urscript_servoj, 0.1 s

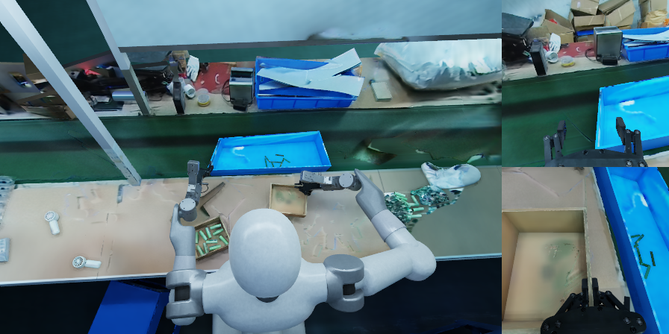R joints 35 63 -52 -88 25 1 50, 457 -200 95, 29 68 -67, 95 -15 26, 5. L joints -1 12 3 -102 -11 27 -5, 568 224 148, 96 -14 -25, -15 -99 -1, 70. Camera -104 49 1332, 48 -3 -88, -6 -100 0
servoj([0.6194, 1.0976, -0.8990, -1.5439, 0.4347, 0.0135, 0.8802]) # right
rq_move(237) # right
servoj([-0.0202, 0.2120, 0.0556, -1.7779, -0.1945, 0.4638, -0.0827]) # left
rq_move(0) # left

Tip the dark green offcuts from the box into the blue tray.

servoj([0.6357, 1.0608, -0.9178, -1.4761, 0.4653, 0.0530, 0.9623]) # right
rq_move(255) # right
